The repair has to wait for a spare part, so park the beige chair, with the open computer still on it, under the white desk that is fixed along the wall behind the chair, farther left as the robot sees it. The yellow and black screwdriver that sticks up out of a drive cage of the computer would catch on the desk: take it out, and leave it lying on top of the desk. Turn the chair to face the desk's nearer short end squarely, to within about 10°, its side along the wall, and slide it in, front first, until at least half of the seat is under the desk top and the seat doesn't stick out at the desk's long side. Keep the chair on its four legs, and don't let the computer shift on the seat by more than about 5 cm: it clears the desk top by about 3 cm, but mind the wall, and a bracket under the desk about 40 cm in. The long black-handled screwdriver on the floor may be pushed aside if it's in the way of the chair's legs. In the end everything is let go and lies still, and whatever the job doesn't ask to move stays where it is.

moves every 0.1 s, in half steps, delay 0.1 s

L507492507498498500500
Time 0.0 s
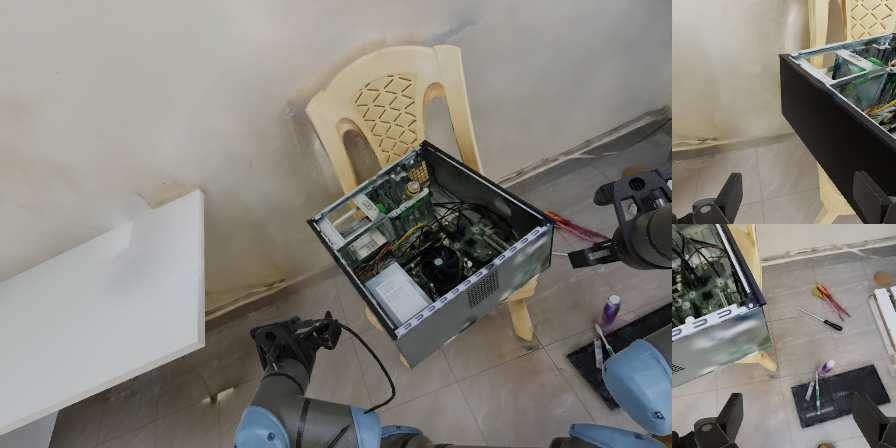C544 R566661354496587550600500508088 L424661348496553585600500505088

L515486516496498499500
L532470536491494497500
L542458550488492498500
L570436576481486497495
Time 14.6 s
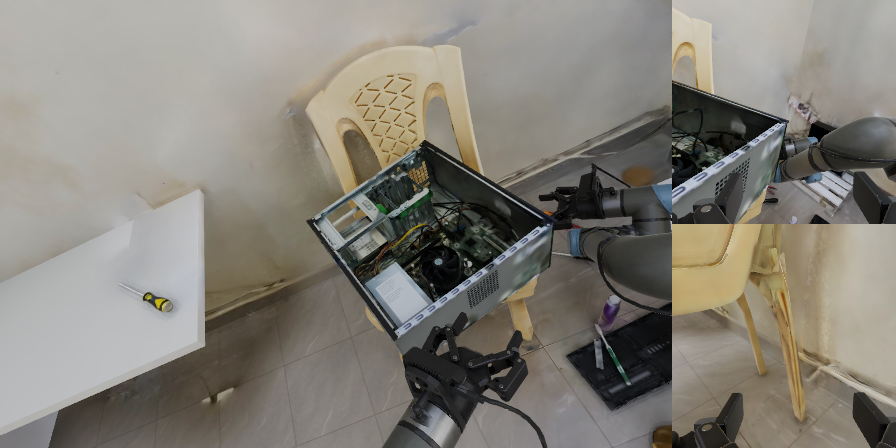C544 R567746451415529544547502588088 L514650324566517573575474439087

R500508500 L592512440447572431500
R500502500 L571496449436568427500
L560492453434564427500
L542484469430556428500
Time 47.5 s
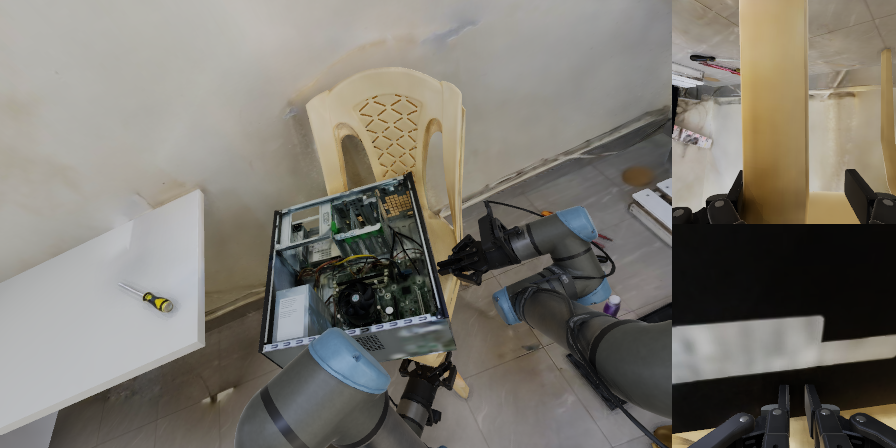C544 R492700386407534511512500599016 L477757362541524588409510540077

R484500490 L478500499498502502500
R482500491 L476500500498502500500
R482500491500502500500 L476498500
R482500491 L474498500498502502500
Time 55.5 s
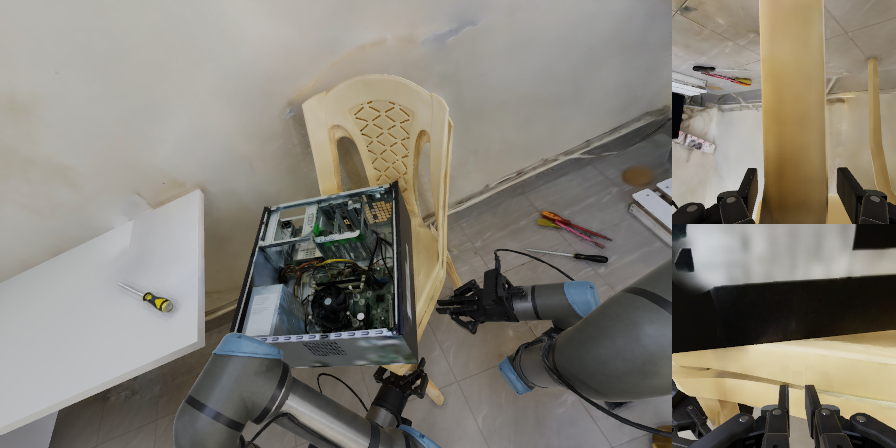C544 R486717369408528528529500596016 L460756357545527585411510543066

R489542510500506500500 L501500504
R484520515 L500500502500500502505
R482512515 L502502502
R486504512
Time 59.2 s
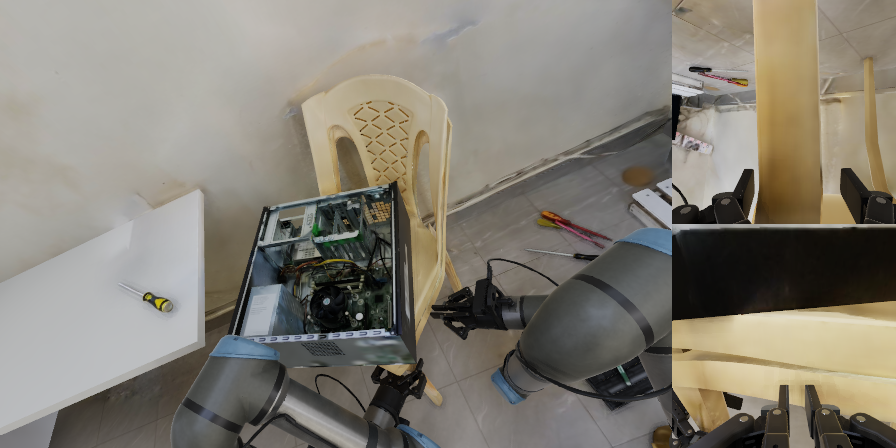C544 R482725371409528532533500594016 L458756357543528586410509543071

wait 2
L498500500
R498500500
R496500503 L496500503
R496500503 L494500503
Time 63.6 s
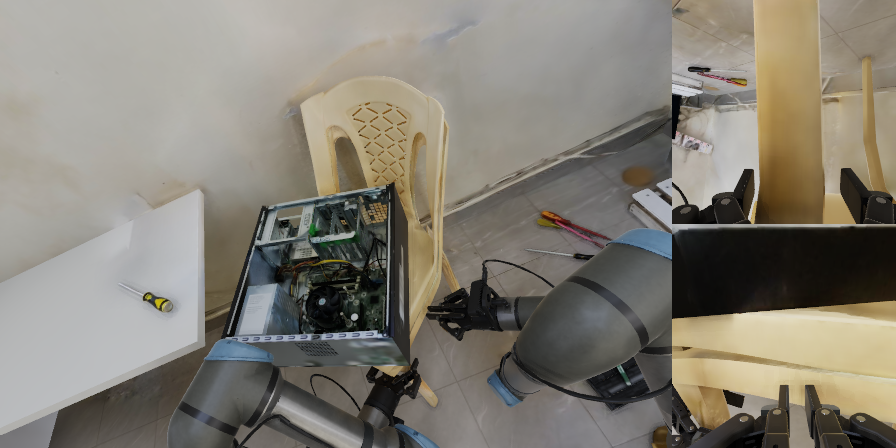C544 R479725371409528532533500594016 L455756358544528585410509543071

hold
hold
L500508498
L499516496
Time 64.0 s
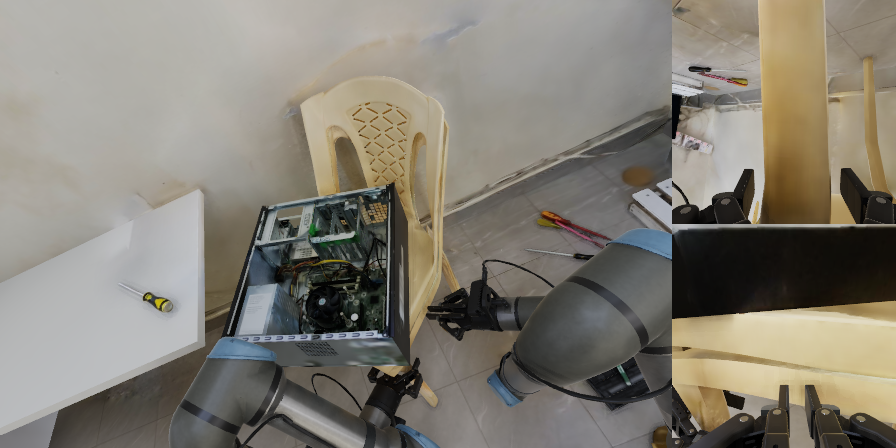C544 R479725371409528532533500594016 L456756358544528585410510543071

L497534490500504500500
L494548489
L494544489500506500505
L497532492500502500505
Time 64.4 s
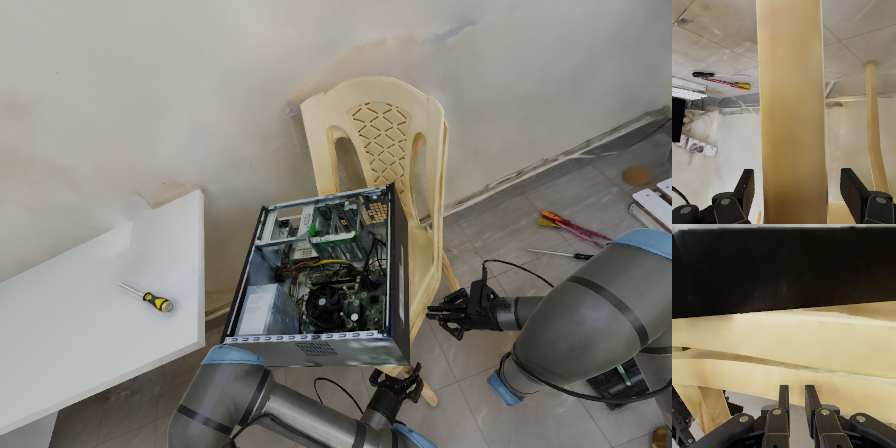C544 R479725371409528532533500594016 L456762356546527585411509545071

L495514497500502500505
L494508501
L492502503
L492502503
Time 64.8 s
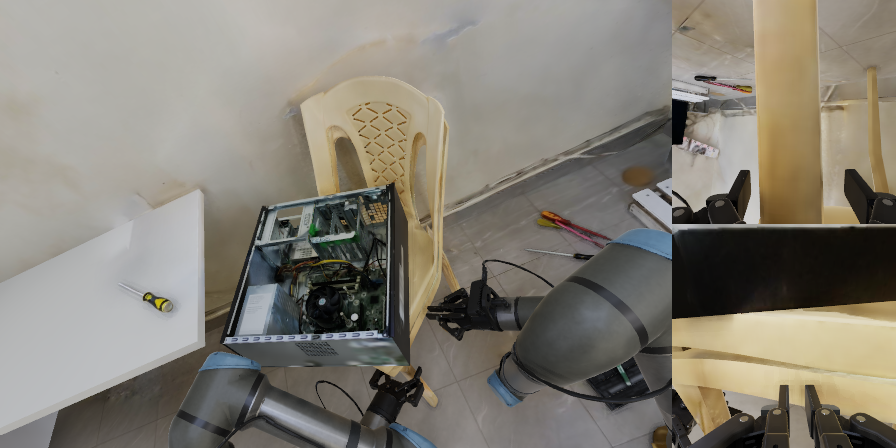C544 R479725371409528532533500594016 L455765356547527584412510546076

L492502503
L492502503
L492502503
L492500501
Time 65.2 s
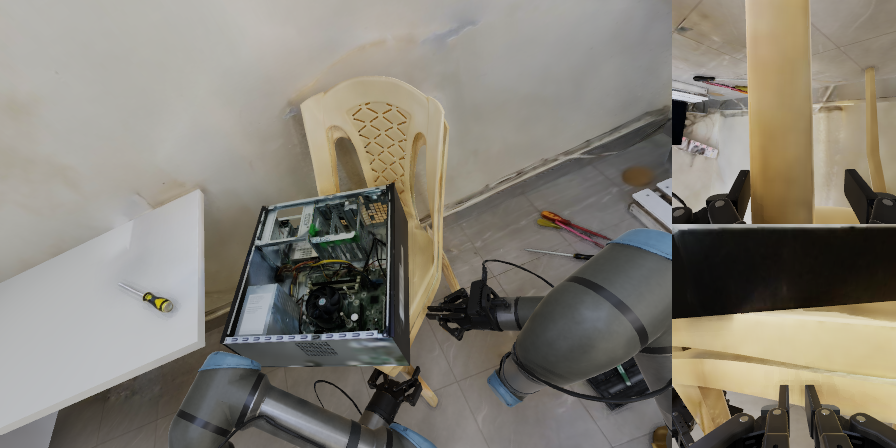C544 R479725371409528532533500594016 L454765356547527584412510546076

L492500499
L491500497500502500500
L491500497
L491500497502504500500
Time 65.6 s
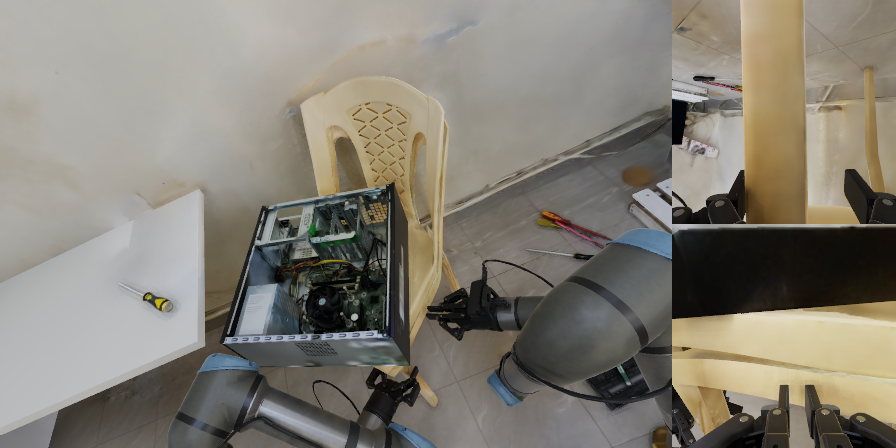C544 R479725371409528532533500594016 L452765356547527584412510547076

L490500498
L486502498
L500500500
L500500500
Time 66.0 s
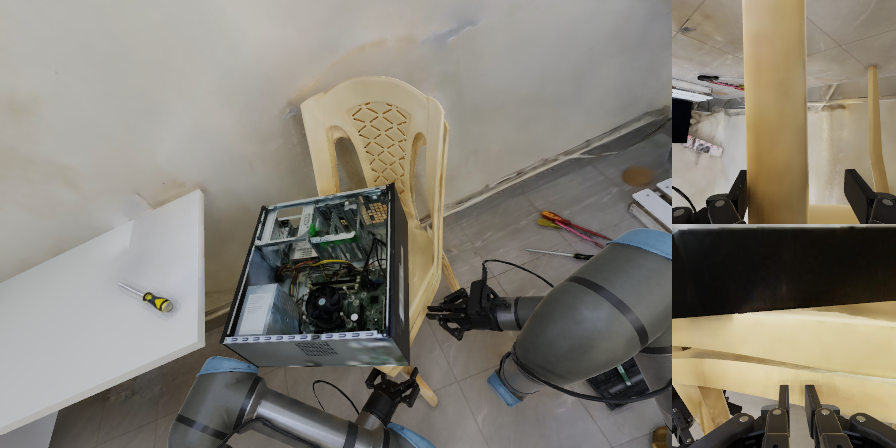C544 R479725371409528532533500594016 L453764356549527583413510548076

L510500500
hold
hold
hold
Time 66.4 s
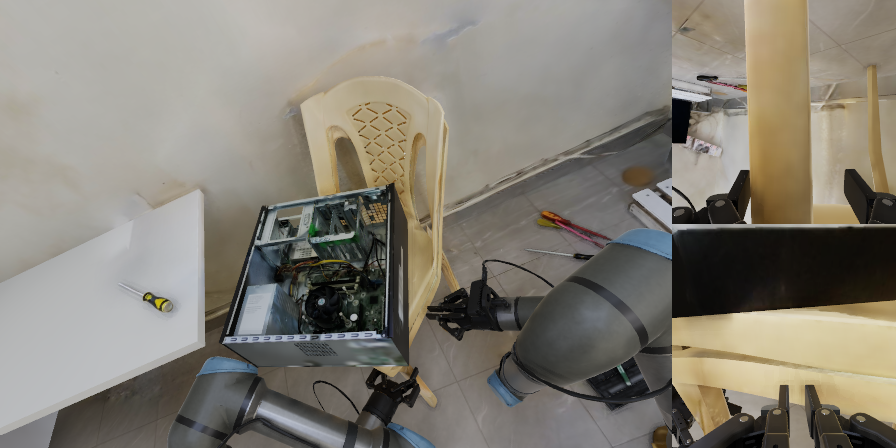C544 R479725371409528532533500594016 L453764356548527583413509548076

hold
R510506500500502500500
R521512503500504500500 L500498500
R546536511502512502513 L502498500
R562554519505520503513 L502496502
R568582536507532507530 L502496502
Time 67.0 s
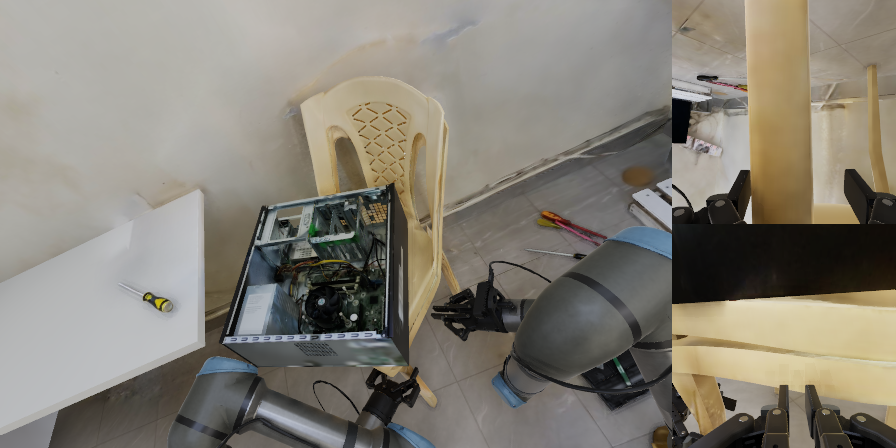C544 R484729372411527536537499593022 L453764356548527583413509548076

R560594548509538507519 L502496502
R549608559513544506535 L502496502
R542608562515548506523 L503496504498498500500
R533596574515552506529 L503494504
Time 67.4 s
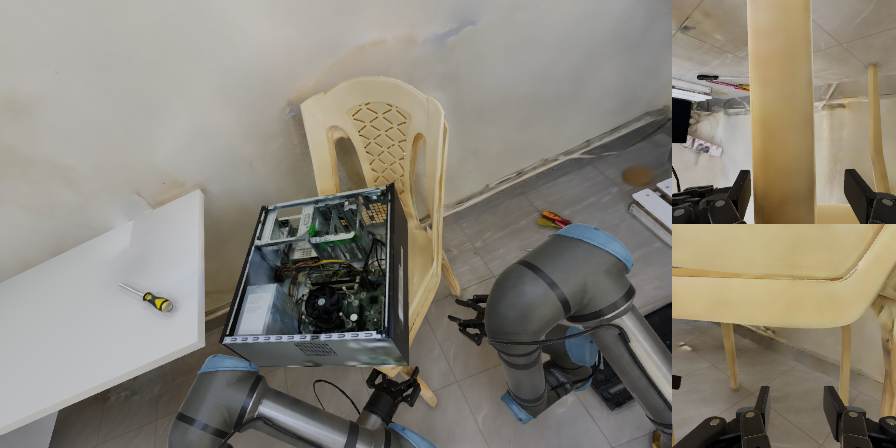C544 R494746381422520559559495580052 L453764356548527583413509548076

R531582582513556504517 L502496502
R520554592510558500512 L504496501
R514538595510560499500 L502496502
R503522601508552499500 L502494502
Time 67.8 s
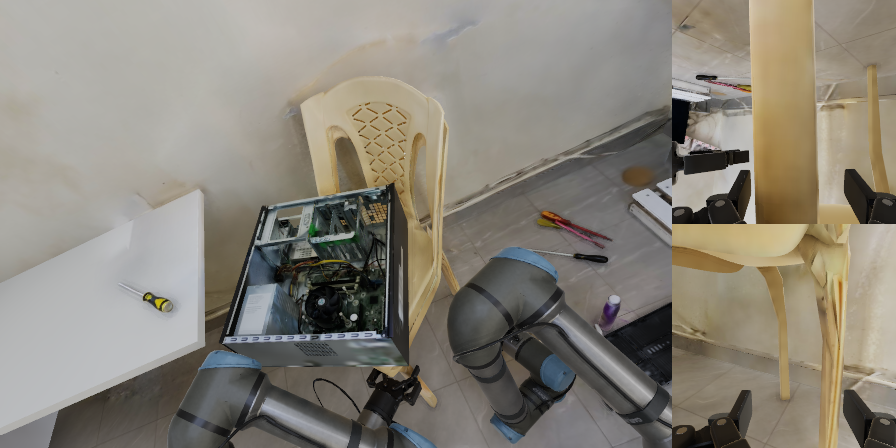C544 R499760397447512584584491554076 L454763356548527584412509547076

R498522606508546497500 L502494502
R489516603504530497500 L504494501
R482514598504518497500 L502496502500498500500
R484510569500506500500 L502496502
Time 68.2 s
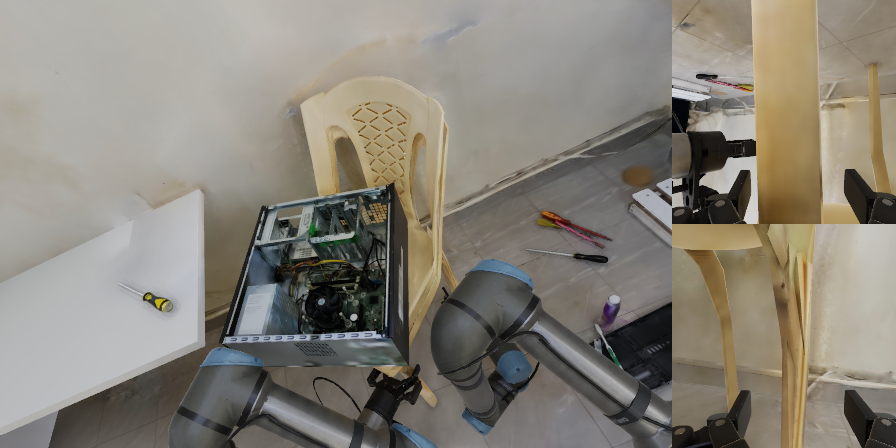C544 R498763416471509595595488530077 L454762357548527584412510547076

R487506546
R494504517
R499500508
hold
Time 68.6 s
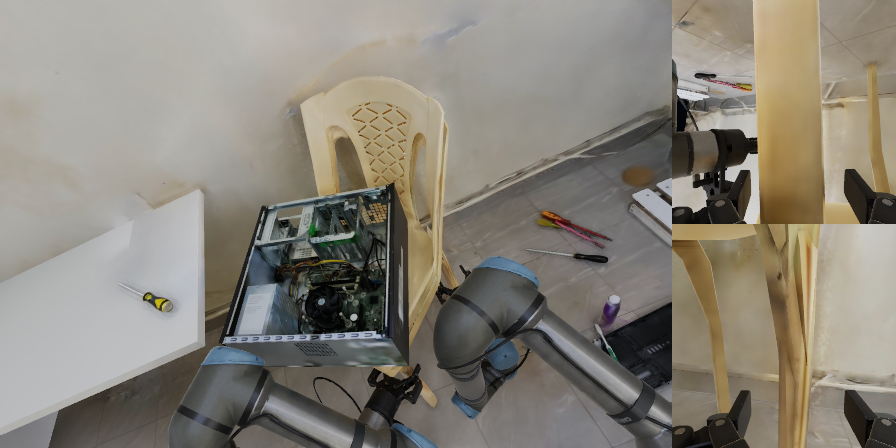C544 R496764424473509596595488528077 L455762357547527584412510546076

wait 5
R498500510 L498500502
R493502519
R484504543 L498502502
R478508558 L498502502
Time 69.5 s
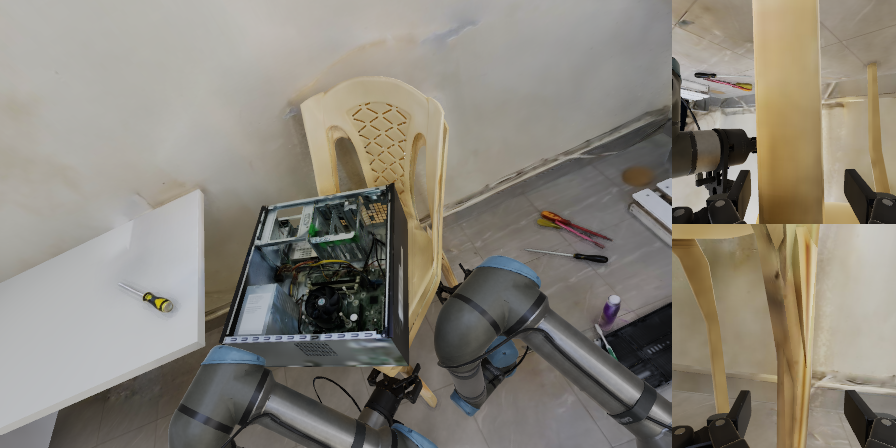C544 R496764425473509596595488528077 L455762357547527584412510546076

R475508560 L496502503
R471510551 L496502503
R476508530 L496502503
R482506517 L498502502
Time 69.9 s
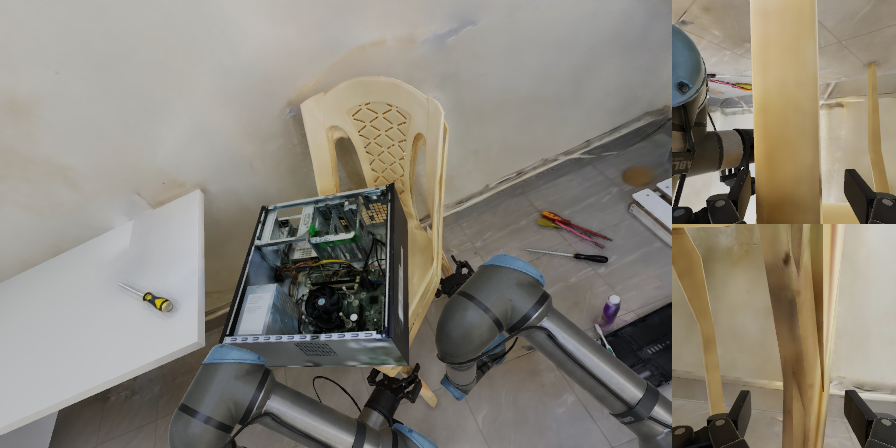C544 R491765436473509596595488528077 L454762357547527584412510546076

R490504501 L497502505
R490504498 L495502505
R489504496 L492502503
R490502498 L494500501
